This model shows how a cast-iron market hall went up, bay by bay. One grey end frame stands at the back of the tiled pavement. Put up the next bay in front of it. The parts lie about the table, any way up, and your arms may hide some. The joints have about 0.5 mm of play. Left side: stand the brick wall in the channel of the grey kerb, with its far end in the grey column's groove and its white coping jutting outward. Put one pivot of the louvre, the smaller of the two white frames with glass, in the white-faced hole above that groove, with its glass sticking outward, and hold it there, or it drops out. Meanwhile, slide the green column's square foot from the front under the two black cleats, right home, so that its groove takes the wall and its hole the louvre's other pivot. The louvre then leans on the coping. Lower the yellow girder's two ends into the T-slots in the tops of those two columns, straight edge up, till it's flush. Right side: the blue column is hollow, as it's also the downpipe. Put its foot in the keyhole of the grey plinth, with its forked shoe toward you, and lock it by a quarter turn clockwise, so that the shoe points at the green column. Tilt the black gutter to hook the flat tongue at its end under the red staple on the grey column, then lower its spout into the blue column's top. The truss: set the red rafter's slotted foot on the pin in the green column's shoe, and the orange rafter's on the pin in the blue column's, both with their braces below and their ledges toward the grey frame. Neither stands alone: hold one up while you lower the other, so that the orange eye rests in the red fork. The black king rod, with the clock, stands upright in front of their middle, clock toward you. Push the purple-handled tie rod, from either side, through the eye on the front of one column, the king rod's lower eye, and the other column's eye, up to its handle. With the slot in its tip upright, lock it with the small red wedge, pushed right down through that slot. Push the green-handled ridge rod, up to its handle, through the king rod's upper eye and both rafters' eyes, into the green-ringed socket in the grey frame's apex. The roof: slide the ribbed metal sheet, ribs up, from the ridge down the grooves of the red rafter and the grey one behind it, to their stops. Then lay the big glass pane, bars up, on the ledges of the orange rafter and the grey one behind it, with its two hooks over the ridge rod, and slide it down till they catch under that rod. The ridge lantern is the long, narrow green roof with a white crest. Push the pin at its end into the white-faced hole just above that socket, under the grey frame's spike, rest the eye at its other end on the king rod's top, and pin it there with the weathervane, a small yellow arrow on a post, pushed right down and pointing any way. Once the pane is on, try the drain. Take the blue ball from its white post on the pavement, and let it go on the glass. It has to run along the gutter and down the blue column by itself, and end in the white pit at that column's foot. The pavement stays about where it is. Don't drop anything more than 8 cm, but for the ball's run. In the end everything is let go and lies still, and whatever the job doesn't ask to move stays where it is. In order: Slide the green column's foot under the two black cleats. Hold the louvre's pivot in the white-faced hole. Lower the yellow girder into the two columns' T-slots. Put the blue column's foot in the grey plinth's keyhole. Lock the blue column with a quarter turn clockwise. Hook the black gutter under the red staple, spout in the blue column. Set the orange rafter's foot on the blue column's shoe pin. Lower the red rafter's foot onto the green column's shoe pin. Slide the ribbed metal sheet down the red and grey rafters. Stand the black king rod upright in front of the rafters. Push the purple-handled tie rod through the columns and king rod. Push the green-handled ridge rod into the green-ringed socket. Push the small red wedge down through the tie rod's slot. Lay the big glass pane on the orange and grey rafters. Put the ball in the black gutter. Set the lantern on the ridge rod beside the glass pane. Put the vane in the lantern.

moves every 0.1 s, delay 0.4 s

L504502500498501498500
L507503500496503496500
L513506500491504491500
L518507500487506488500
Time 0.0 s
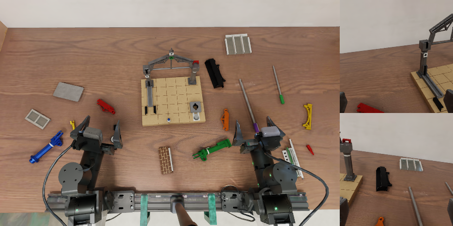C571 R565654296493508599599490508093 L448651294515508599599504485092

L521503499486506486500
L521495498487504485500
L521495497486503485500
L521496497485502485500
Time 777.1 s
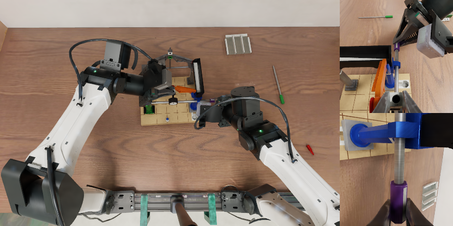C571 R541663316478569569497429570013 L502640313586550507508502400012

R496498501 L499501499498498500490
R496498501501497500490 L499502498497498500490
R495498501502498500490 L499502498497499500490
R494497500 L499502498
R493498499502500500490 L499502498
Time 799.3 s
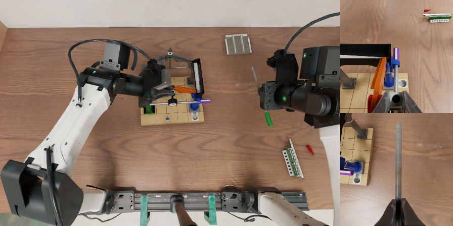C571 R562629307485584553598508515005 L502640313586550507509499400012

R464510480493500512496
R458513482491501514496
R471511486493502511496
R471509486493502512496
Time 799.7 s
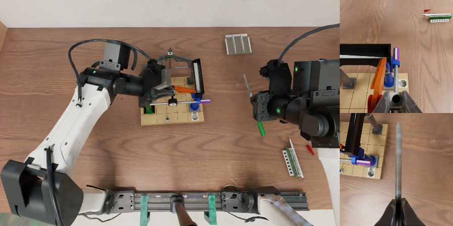C571 R554629301479583552597513518005 L502640313586550507509499400012

R467510483491501513496
R459512479490500514496
R471510483491501511496
R472511480490501511496
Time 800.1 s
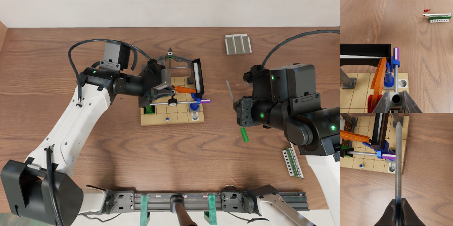C571 R543631298471583547596524518005 L502640313586550507509499400012

R469511478488501511496
R462513473487500512496
R474511479489501509496
R476512476488501508496
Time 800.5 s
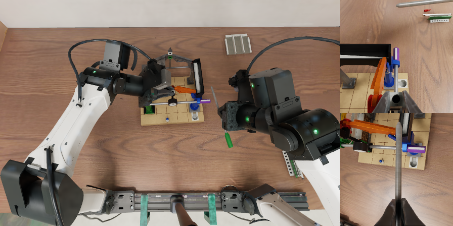C571 R532633294462583541592535517005 L502640313586550507509499400012

R474512472487501508496
R467513467485500509496
R478511475487501507496
R479513480490503508496
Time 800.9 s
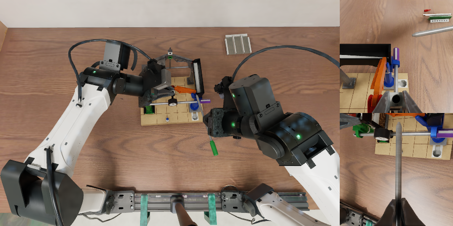C571 R522635289454582533589544514005 L502640313586550507509499400012

R476516481493504509496
R483514482493503506496
R492513494499508507496
R493511507506512510496
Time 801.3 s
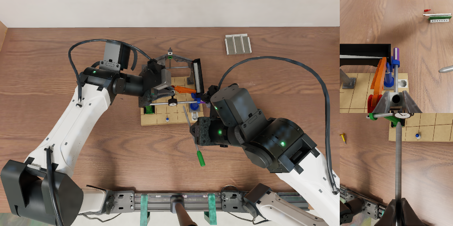C571 R513637282447581525585552511005 L502640313586550507509499400012

R499512504505510506496
R503513505505511506496
R501510508508512508496
R503509505506510507496
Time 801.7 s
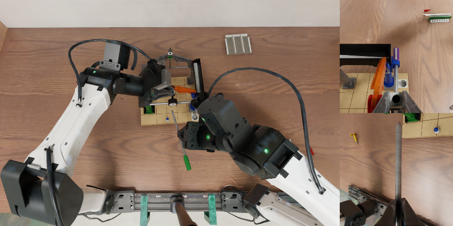C571 R504640281439574529579561508005 L502640313586550507509499400012

R507509505503509504496
R508507507502507502496
R507506507502506502496
R507506507502505502496
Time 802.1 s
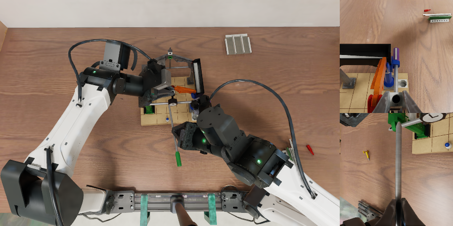C571 R502642284436565540573568507005 L502640313586550507509499400012

R507507505501504501496
R508506505
R507506506
R507506506
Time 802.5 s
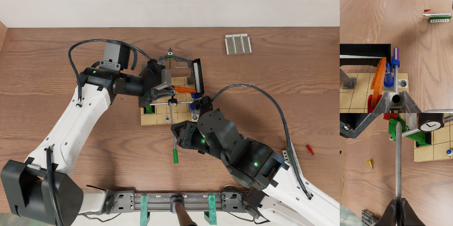C571 R501642286435561545571571505005 L502640313586550507509499400012

R506506504
R506504502
R506503501
R506503501
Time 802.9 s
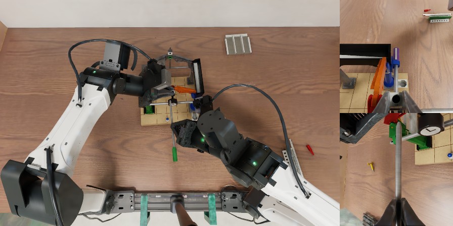C571 R502643288436561546570571504005 L502640313586550507509499400012

R506503501
R506503501
R506503500
R504503499
R503503498
R503502498
R503502498
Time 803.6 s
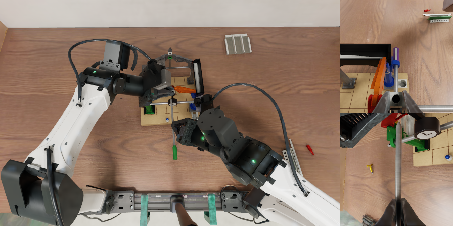C571 R502643289437562547571571503005 L502640313586550507509499400012

R503501498
R503501498
R503501498
R503501499
R503501499
R503501499
R502501499
R502501499
R502501499
R502501499
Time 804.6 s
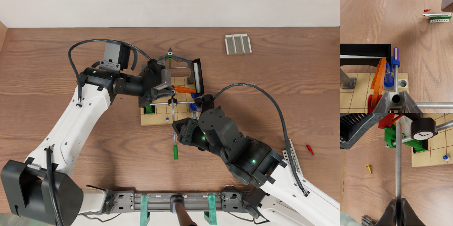C571 R503644289437562547571571502005 L502640313586550507509499400012

R502501499
R502501499
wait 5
R500501504
R500501507 L501500500
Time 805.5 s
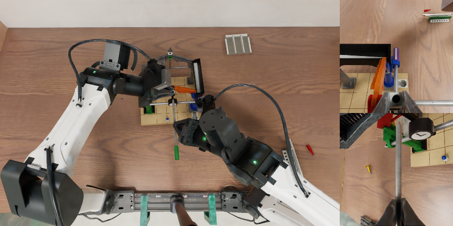C571 R503644289437562547571570503005 L502640313586550507509499400012

R500502507501500500496
R498503506
R498505506 L500499501
R499506506499499500496
R499505506
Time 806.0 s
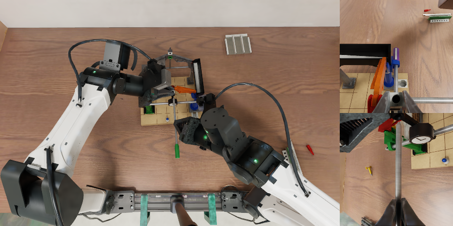C571 R504643290436560548570571504005 L502640313586550507509499400012

R499505506
R499504507
R499504505
R499502504
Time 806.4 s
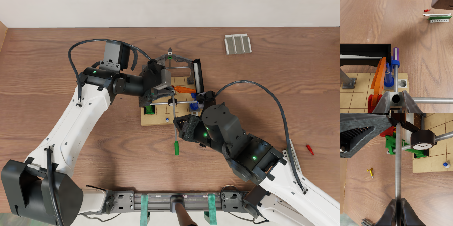C571 R503643292435559548569572505005 L502640313586550507509499400012

R499502503
R500502503
R500502503
R499502503
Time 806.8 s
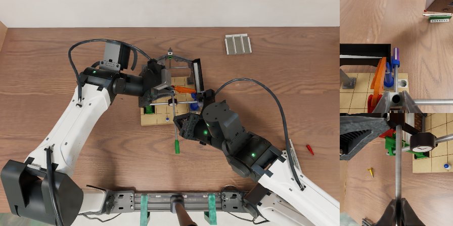C571 R503644293435559547569572505005 L502640313586550507509499400012

R499502503
R499502503
R500502503
R500502503
R500502502
R500501502
R500501502
R500501502
R500501502
R499501505500501500496 L502498500
R499499508501500501496 L503497499501501498490
R499499509 L503497499
R500500507500500502496 L502497499
R499500506 L502498499
R500500506 L502498499
R500500506 L502498499
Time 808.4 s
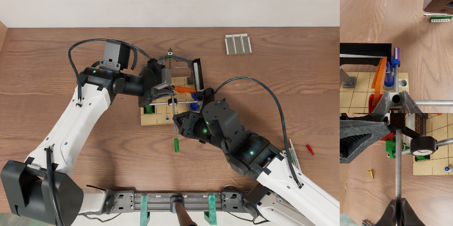C571 R503644295434558548568573506005 L502640313586550508510498401012

R500500507500500501496 L502498499
R500500506 L502498499
R500500504 L502498498
R500501503 L502498498
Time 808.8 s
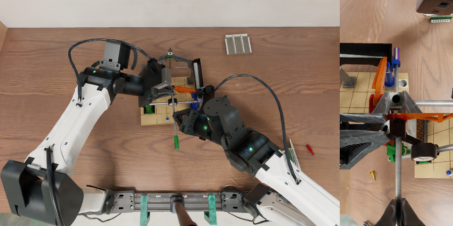C571 R503644297433557548567574506005 L502640313586550508510498401012

R499501503 L502498498
R500501502 L501499498
R500501502 L501499498
R499501502 L501498498
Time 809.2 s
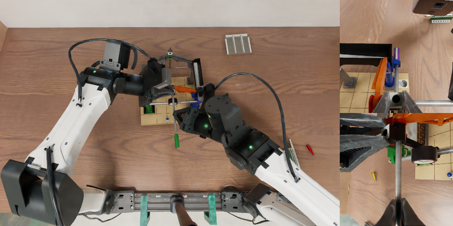C571 R503644298433556548566574506005 L502640314586550508510498401012

R500501502 L501499498
R500501502 L501498498
R500501502 L501499498
R500501502 L501499498
R500501502 L501499498
L501498498
L501499498
L501498498
R499499504500501502496 L501498498
R499498507499501503496 L501498498
R499498506499501503496 L501498498
R499498506500501503496 L501498498
R499498506 L501498498
R500499507499501503496 L501499498
R500499507499501503496 L501499498
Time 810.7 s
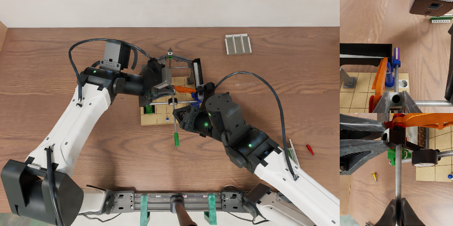C571 R503644299432555548565575506005 L502640314586550508510498401012

R500499507499501503496 L501499498
R500499507499501503496 L501498498
R500499504 L501499498
R500499502 L501498498
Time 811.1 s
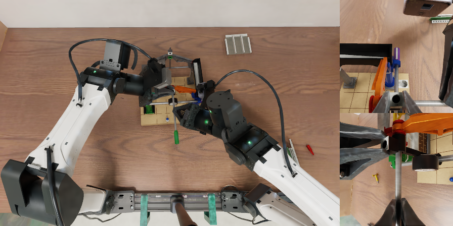C571 R503644301431554547564577506005 L502640314586550508510498401012

L501499498
L500499498
L500498498
L500499498
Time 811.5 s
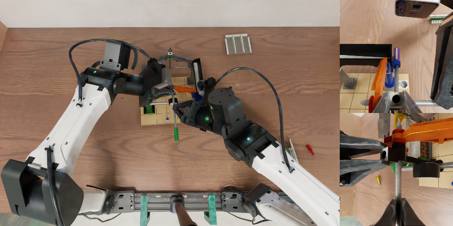C571 R503644302430553548562578506005 L502640314587549508510498401012

L500499498
L500499498
L500498498
L500498498
L500498498
L500499498
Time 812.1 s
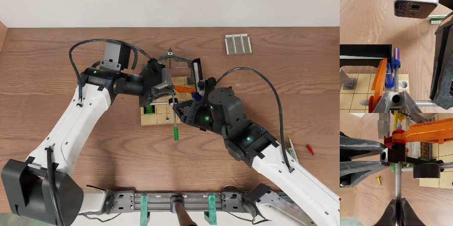C571 R503644302430553548562578505005 L502640314587549508510499400012

L500499498
L500499498
L500499498
L500499499
L500500500
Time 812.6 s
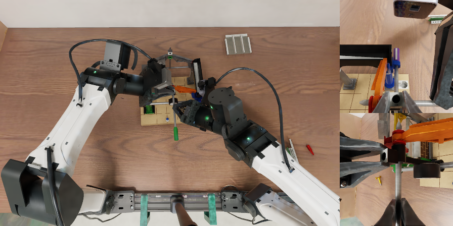C571 R503644302430553548562579504005 L502640314587549508509499400012

L500500500500500500520
L500500500500500500520
L499501500499499501515
L497504501498498503500
L496506502499497504500
L496506503499497504500
L496506503499497504500
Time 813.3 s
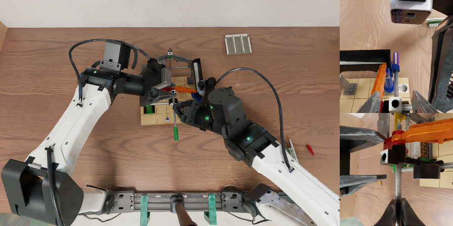C571 R503644303430553548562579504005 L503638313589546506507500400031

L496507503499497505500
L496507503498497505500
L496507503498496505500
L496507503498496505500
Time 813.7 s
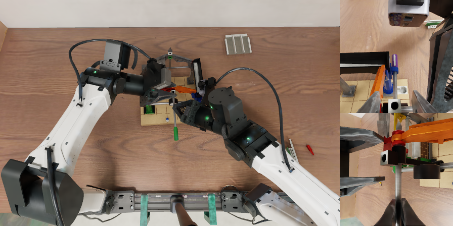C571 R503644303430553548562579504005 L503638313589545506506500400031

L496507503498496505500
L496507503498496505500
L496507503498496505500
L496507503498496505500
L496507503498496505500
L496507503498496505500
L496506503499497504500
L497504502499498503500
L498502501
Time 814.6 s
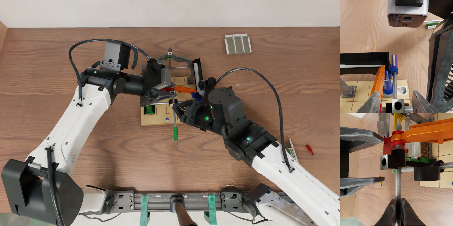C571 R503644303430553548562579504005 L503638313589546506506500400031

hold
hold
hold
hold
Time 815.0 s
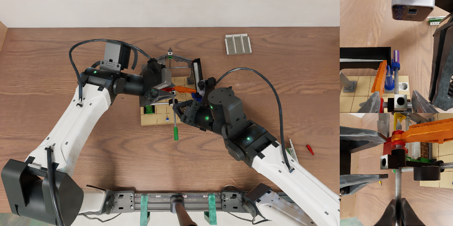C571 R503644303430553548562579504005 L502639313587548507509499400031

hold
hold
R500499500500500500528
R500499500500500500528
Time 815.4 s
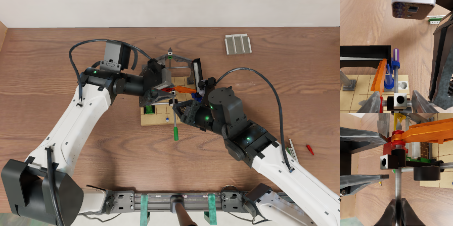C571 R503644303430553548562579504005 L502640313587549507509499400031

R499499500500500500518
hold
hold
hold
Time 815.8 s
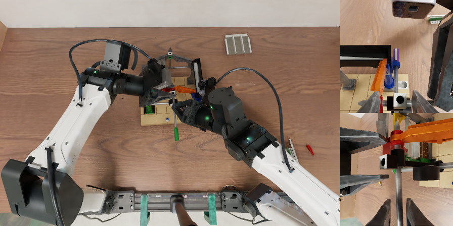C571 R503644303430553548562578504031 L502640313587549507509499400031

hold
hold
hold
hold
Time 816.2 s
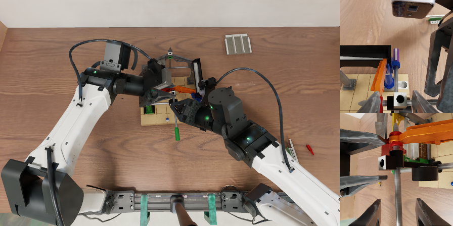C571 R503644303430553548562578504032 L502639313587549507509499400031

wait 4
R500500495 L496499500
R500501491 L491497501
R501501482 L485492500
R500503473 L478488502502499499500
R502509466 L474485503503500499500
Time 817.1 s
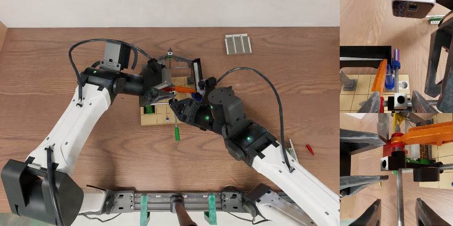C571 R503644303430553548562578504032 L502639313587549507509499400031

R504517466497501498500 L472483502504501498500
R505519470496501497500 L477483512506502497540
R505518475497502497500 L483487520505503497540
R505518479497502497500 L488494523503503497540
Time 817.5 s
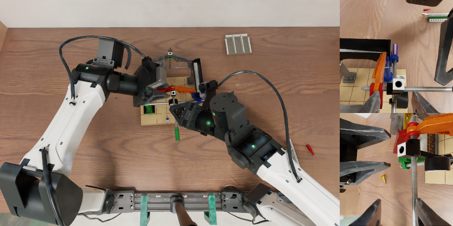C571 R502640296428550548560580507032 L496637312585552507511495401031

R505518485497502497500 L492500518502502497523
R505519487497502497500 L495501515502502497511
R504519486497502497500 L497501513500502497500
R505520485497502497500 L497502514499501497500
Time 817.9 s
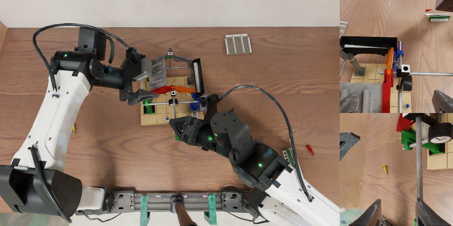C571 R502640287427550547560580508032 L489631317585551509511498401081

R505518487497502497500 L497504513
R505519489497502497500 L497504511499500497500
R504519492498502496500 L497504509499500497500
R504519491498501496500 L498504506498500497500
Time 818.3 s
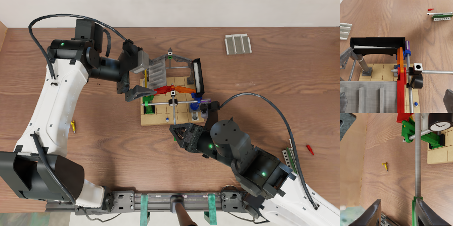C571 R502640283427550547559580507032 L488630321585551509510501400092

R505519490498501496500 L498504505498500497500
R505519491498501497500 L499504504498501497500
R504519494497501497500 L499505504498500497500
R504519497497501496500 L499506504498500497500
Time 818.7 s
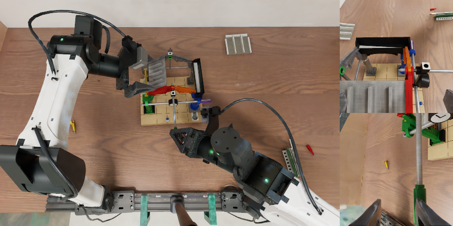C571 R503640281428550548559580507032 L487630323585551509510502401092

R503519497497501496500 L499506503498500497500
R503518497498501496500 L499506503497500497500
R503518497498501496500 L499506503497500497500
R503518497498501496500 L499506503497500497500
